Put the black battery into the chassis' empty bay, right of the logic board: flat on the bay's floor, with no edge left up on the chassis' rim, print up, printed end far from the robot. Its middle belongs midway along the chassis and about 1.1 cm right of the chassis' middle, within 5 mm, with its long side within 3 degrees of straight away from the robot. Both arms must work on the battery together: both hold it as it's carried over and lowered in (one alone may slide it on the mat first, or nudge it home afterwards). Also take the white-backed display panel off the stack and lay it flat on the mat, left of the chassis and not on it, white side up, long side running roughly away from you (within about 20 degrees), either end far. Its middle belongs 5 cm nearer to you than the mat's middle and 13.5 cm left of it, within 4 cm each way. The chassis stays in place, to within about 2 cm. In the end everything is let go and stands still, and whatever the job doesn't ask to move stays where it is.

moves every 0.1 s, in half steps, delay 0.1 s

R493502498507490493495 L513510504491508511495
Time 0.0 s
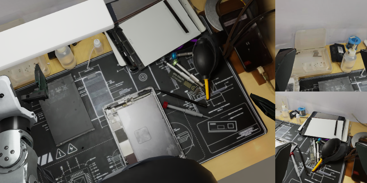C574 R556625293429526565569505573082e575626222 L442630298477531592597502523082e463640227

R486506500516480485495 L525522509484516524495
R479510498520474481492 L530528510478520532492
R475512500522472479494 L531530509478520535495
R470514498523472478492e510494507 L527528507478520535493
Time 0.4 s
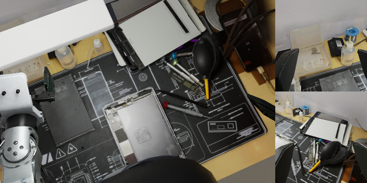C574 R553626293424526560561493579074e575627223 L446634300482536591598516513074e459639226

R467516498522472476495e514490506 L525524506480520536495
R465516498523470478492 L523522506480520536492
R463514499523472478494 L523522506480518536494
R462516498523472478492 L520522503480518536493
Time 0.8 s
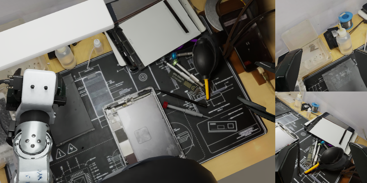C574 R548628292418528551545475586064e576627225 L451639300486545588593537496064e453636226

R462518498522470476495e515490516 L518520502480518536495
R459518498522470476493e519486520 L514520500480518536493
R458516499522470479495 L513520502480520534495
R456516498523472481492 L511520500480520534493
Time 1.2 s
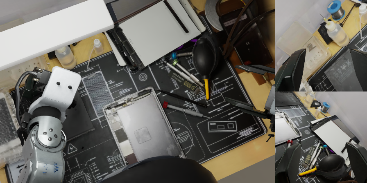C574 R541631292415534540525459588055e578626228 L456643300488553584581554478056e448631228

R458516499524472479494 L510518502481520535495
R456518498523472478492e511494528 L510518502481522535492
R455518499522472476494e514490531 L507516502481522535494
R453518498522472479492 L504514501481522532493
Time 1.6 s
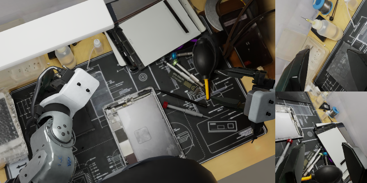C574 R533634292413540531504445583045e578627233 L459647300489561578564565458046e445625232

R452518499523472481495 L504514501481522532495
R453518498522472479492 L501516501483522531493
R453518498522472476494 L503516503481524529495
R452518499523472478492 L500514503481526529493e488446525
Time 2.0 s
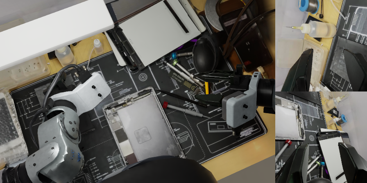C574 R525637292414547522484435575035e578627239 L462650300489569572543569441037e442618237

R451518498523470478495 L499512504483528528495
R451518498523470478500 L499516501481528527500
R452520499522472479500 L499516501480528525500
R451520498522472479500 L496512504483528525500
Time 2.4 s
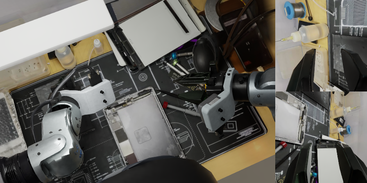C574 R516640292417555514463429560030e576628246 L463654299490576564519565426032e441609241

R451520498523472478500 L490508507484530527500
R449520499523472478500 L489506508485532525500
R449522499522472476500 L487504510487532524500
R450522501522472476500e475490552 L486506508486532522500
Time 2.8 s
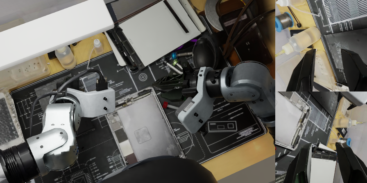C574 R507643291423563508446427542030e572629255 L462657298491583555494555417032e441603243

R449524499522472476500e472490552 L484504507484534521500
R449524499523474478500 L482502507486536520500
R446524499522474479500 L482502507487536518500
R445524501522472479500 L480502505487538515500
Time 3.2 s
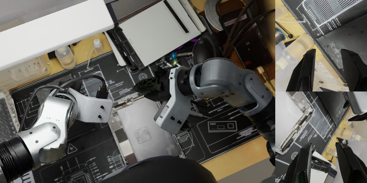C574 R498647291431572505431431522030e566628263 L461661296494589546470542414032e440598244

R446526502523472478500 L477500505487538515500
R448528501523472478500 L473500504486540514500
R446528502523472478500 L472500502487540513500
R446530505526472478500 L467500498487540510500
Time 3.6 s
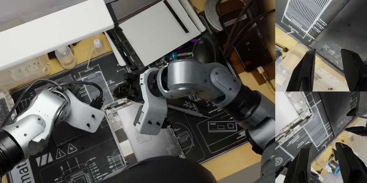C574 R489652291439579503421439501030e557627270 L459663294497593536447529420032e440596243

R446532505526474478500 L468500495487540507500
R445534506524474479500 L465498492489542505500
R442534506524472479500 L462498490489542503500
R446534508523474481500 L461498488492538500500
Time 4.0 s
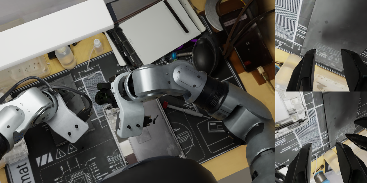C574 R479658290449586504416451479030e545625275 L454666291503597525428520434032e440595243

R455530508521478482500 L462496490493534498500
R464524509519482485500 L469494491494528497500
R476510510513490493500 L477492500499516499500
R479506510511492495500 L482490501501512499500
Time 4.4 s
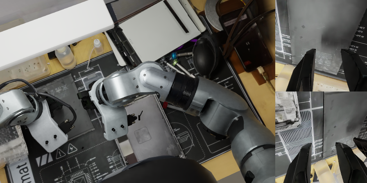C574 R472664290458590507415463463030e535621277 L449668287510598517416518448032e440595243

R476502510511492497500 L482492501503512497500
R473500509513490496500 L480492500501512499500
R476500507510490496500 L482494501501508499500
R479498507509492497500 L484494501503508500500
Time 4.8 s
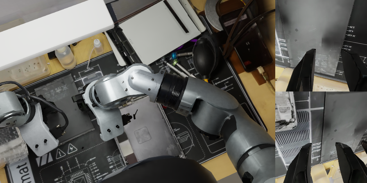C574 R469667291461591509415467458030e531620277 L448668285514598515413519455032e440595243

R480496508509494497500 L483494503503506500500
R480496508510494499500 L483494503503506500500
R479494510510494499500 L482494504503506500500
R482492507508494500500 L486492505
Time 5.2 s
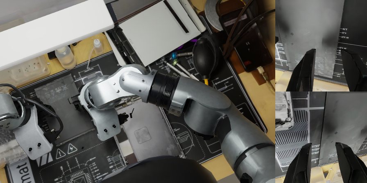C574 R468669291463592510416471454030e528619277 L446668283516598513411520459032e440595244

R486488508506496500500 L489492508
R487486507506496503500 L490492510
R487484507506498503500 L490492513
R489484505506498503500 L491492511
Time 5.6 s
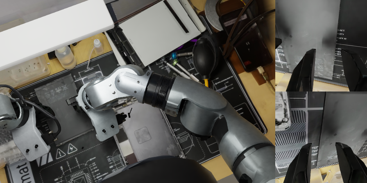C574 R467670291464593510416472453030e526618276 L446668283517598512410521461032e440595244

R489484505506498503500 L490492513
R490486504 L493492510
R493492504 L496492510
R496496501 L500494508
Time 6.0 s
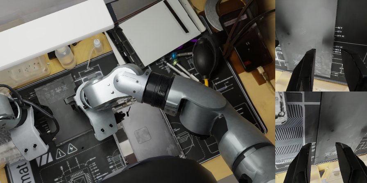C574 R466668291463592511417472452030e526617277 L445668283516598513410520460032e440595244

L500496506
L500496503
hold
hold
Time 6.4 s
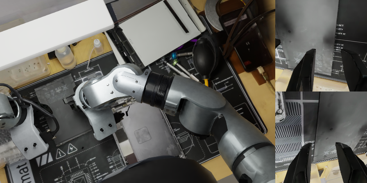C574 R465668291463592512417472451030e526617277 L445667284516598514410520460032e440595244

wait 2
R499508504 L499510501
R497514506 L499520504
R500518508 L496524504
R498516507 L493524501
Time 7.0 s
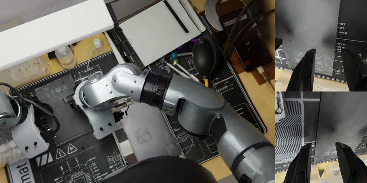C574 R465669292462592512417472451030e525617276 L445669285517598514410521461032e441596244

R500510506 L493516498
R501512504 L496516496
R500514500 L499518496
R501514501 L500522494
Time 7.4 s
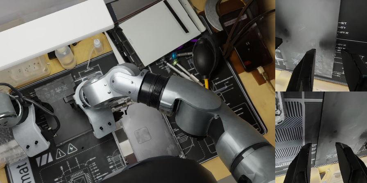C574 R465671293462592512417472451030e524617276 L445671286517597515411521461032e442598246

R500512500 L499518496
R500510500 L497516494
R501508501 L497512494
R503506500 L497510494
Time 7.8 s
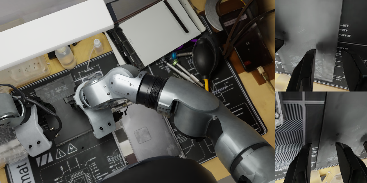C574 R464673293462592512417472452029e523617276 L445673286517597515411521461032e442599246

R504506499 L499508493
R503506497 L499508493
R503506497 L497508491
R504506499 L497508491
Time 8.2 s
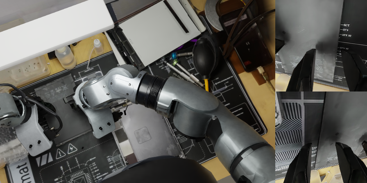C574 R464673293462592512417472451029e523617276 L445673286517597515411521461032e443599246

R504504499 L497506494
R504504499 L499504496
R503504497
R503504497
R503504497
R504504499
R504504499
R503504497
R499504496 L506502500
R493502493 L510502502
R492502494 L514500506
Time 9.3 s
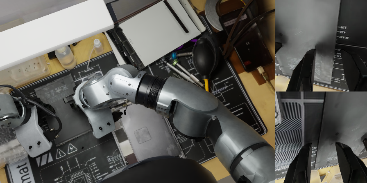C574 R464673293462592513417472451029e522616275 L445673286516598515410521461031e443600246

R490502493 L517500509
R490502490 L521500510
R492502491 L524500513
R493502493 L522500512
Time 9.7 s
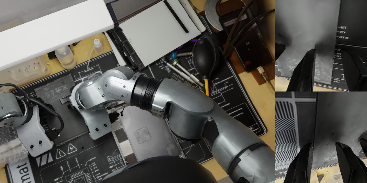C574 R462673293463592513417473452029e521616275 L445674286513598513410517460031e443600247

R494502494 L522498512503500494500
R497500494 L521496510503500494500
R499500493 L518496507502500493500
R499496493 L518494507502500493500
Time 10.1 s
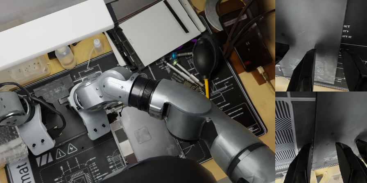C574 R462673293463592513416473452029e520616274 L445674286512598514410517460031e443600247

R497492494 L518490507502500493500
R497488494 L518486505502502493500
R496482496 L514480506503500494500
R494476497 L511474509
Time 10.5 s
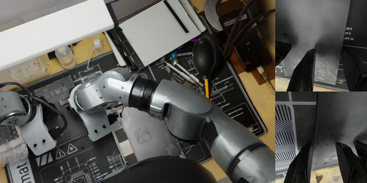C574 R462673292464593513417475451029e520616274 L446673286513598512410517460031e443599247

R492472500 L511472514504500496500
R492478500 L511476517504500496500
R492484500 L510482516506500494500
R490486501 L510484516506498494500
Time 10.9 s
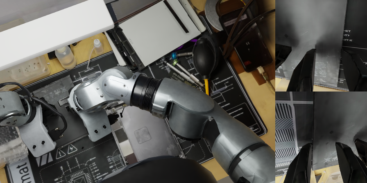C574 R463671291465593512417475451029e521616275 L447672285514598511410517461031e443598246

R491488503 L511484517506498494500
R491488503 L508484517507498496500
R493490501 L510484519507498496500
R493492498 L510488516506500494500
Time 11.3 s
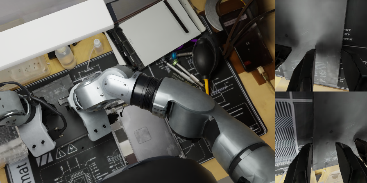C574 R462670291464592512417473452029e521616275 L447671285515598512410518460031e443598246

R497496503 L504494507
R501498504
R503500503
R503502500
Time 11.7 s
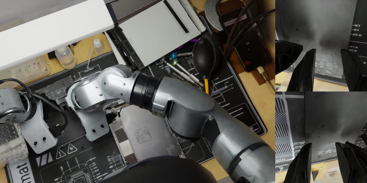C574 R461669291462592512417472451029e521615275 L449670287517598514411521461031e443598247

hold
hold
hold
R510504496497500500500 L495500489
R517504492 L490502479500498503500
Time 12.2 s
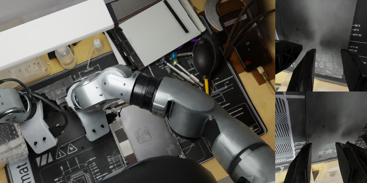C574 R462669291462592512417472451029e521616275 L448670287517598514411521460031e442597246

R517504495497498500500 L490504479
R513502499 L490508484
R507508502 L490514493
R503512500 L493518493
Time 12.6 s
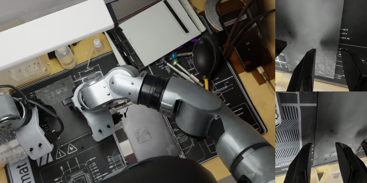C574 R465670291463592511417472452029e524617276 L446670284516598515411521460031e440597244

R500516500 L496522493
R501520499 L500522494
R501518499 L500520494
R499514499 L500518494
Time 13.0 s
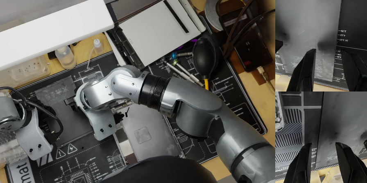C574 R465672291462592510417472452029e524617276 L445672284516598515411521460031e441598244

R499510499 L503514494
R500508500 L504510496
R499506496 L507508496
R499506496 L510508496
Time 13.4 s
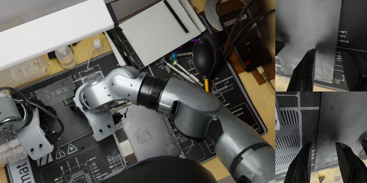C574 R464673291462592510417471452029e523617275 L445673284515598515411520460031e441599244

R497508494 L514508497
R494508491 L520508500
R494506491 L521506502
R494506491 L520504503
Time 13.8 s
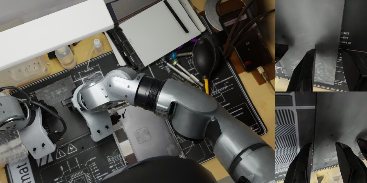C574 R463673291462592511417471452029e522617275 L446673285514598514410519460031e441599245

R496506493 L517504500
R496506493 L517504500
R497504491 L517502500
R497504491 L516502502
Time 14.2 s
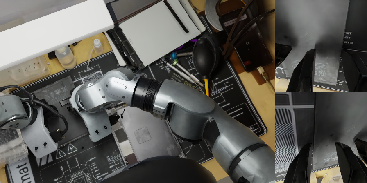C574 R463673291463592512416472452029e521617275 L447674285513598514410518459031e442599245

R497504491 L516502502
R497504491 L514502500
R497504491 L514502500500500494500
R499504493 L513502502
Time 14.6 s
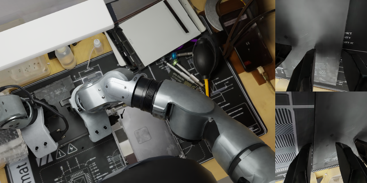C574 R463673291463592512416473452029e521617274 L447674285513598514410517459031e442599245

R499504493 L510500502
R497504491 L508500500
R499504493 L508500500
R499504493 L508500500
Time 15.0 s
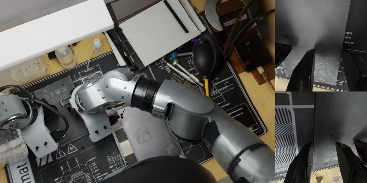C574 R463673291463592512416473452029e521617274 L447673285513598514411518458032e442599245

R499504493 L507500502
R499504493 L507500502
R499504493 L506500500
R499504493 L507500502
R499504493 L507500502
R497504491 L506500500
R499504493 L506500500
R497504491 L510500502
R496504490 L511500503
R496502490 L511500503
R494502491 L511500503
R494502491 L511498503
R496500490 L511498503
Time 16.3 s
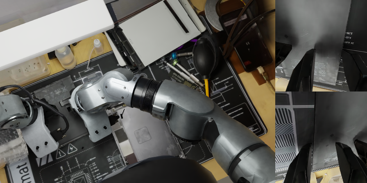C574 R463673291464592512416473452029e521617274 L447673285513598514411518458032e442599245

R496498490 L511496503
R496496490 L511494503
R495494489 L510492502
R492490489494496503500 L507488502
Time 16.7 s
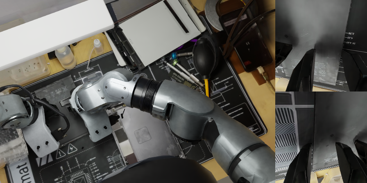C574 R463673292465593513416475452029e521616274 L447673285513598514411518458032e442599245

R490488487494496503500 L506486503
R489486489494498506500 L504484504
R486486488496498507500 L500484506
R483486488496498507500 L498486507
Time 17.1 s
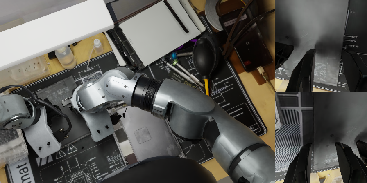C574 R464673291467593512416476452029e521616275 L449673285515598513411519458032e442599245

R483486488496498507500 L497490506
R483488488496498507500 L498490507
R482488490496496507500 L497490508
R483488491498496507500 L497490508
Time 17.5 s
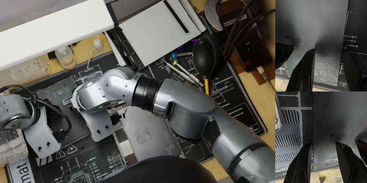C574 R464672291466593512415476452030e521616275 L449673285515598513411519458032e441598245

R486492491497498506500 L498492507
R489494491 L501494504
R493496493 L503496506
R493496493 L504498504
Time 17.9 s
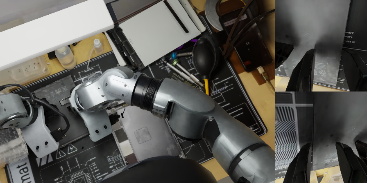C574 R463671291465593511416474452030e521616275 L448672285513598513411518458032e441598245

R494498494 L506498503
R496498496 L506498503
R496498496 L506498503
R496498496 L506498503
R496498496 L506498503
R496498496 L506498503
R496498496 L506498503
R496498496 L506498503
R496498496 L506498503
R496498496 L506498503
R502494493 L513494502
R510490493 L520492500
R526488489 L537490498
R538488485 L550490494
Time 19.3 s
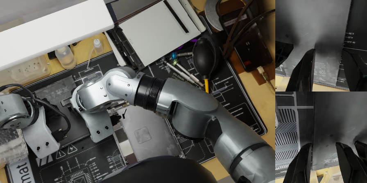C574 R465671290465593511416474452030e524617275 L449671284513598513411517458032e441597244

R554488481 L564490488500502497500
R561486480 L574490487
R568486478501500501500 L581490486
R571486476 L582492484501502499500
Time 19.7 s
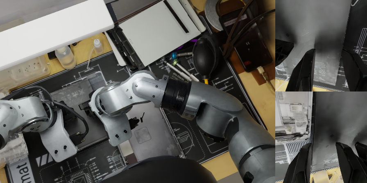C574 R475670288465593510416473453030e535622276 L459670282514598513410518459032e440595243

R548488481 L560494490
R550490482 L561496491
R560494481 L571498487
R553498482 L565498487
